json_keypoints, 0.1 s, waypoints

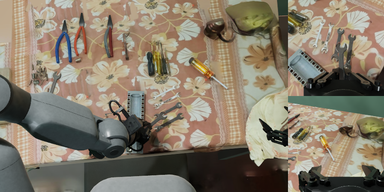R 294 -443 182, 72 31 -61, 39 -92 -1, 89. L 296 -69 60, 28 -41 -87, -82 -57 1, 11. Camera 112 -40 1167, 25 -1 -97, -5 -100 0
{"right": {"points": [206.5, -481.0, 256.0, 272.2, -393.1, 182.8, 314.8, -493.8, 181.8]}, "left": {"points": [263.2, -20.3, 164.7, 283.7, -77.9, 60.3, 309.1, -60.2, 60.1]}}

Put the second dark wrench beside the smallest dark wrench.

{"left": {"points": [254.1, -64.3, 157.9, 273.7, -121.5, 53.8, 291.3, -112.2, 53.8]}}
